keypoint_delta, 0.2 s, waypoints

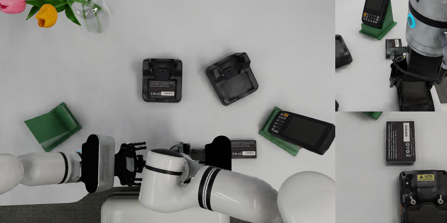R 51 838 -41, 17 99 0, 2 0 -100, 55. L -45 780 -39, 71 71 0, 0 0 -100, 0. Camera 878, 0 99 10, 100 0 0

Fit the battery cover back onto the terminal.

R499501498494500458492500540 L500500500500500500500500500
